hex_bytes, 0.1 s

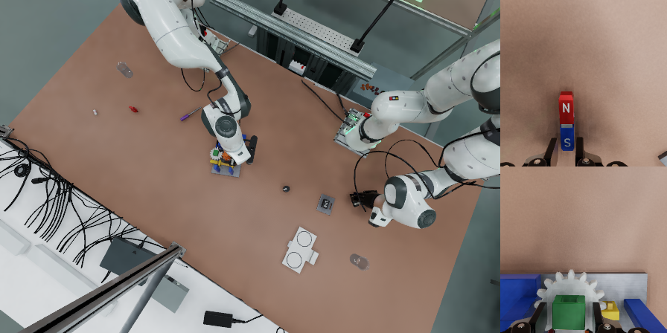R -70 891 227, 3 100 -2, -18 -1 -98, 44. L 527 952 36, -11 97 24, -91 0 -41, 20. Camera 971, 0 98 19, 100 1 0

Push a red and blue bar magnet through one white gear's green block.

8008008008008008008167F77FF7FE8007F57FCD7B
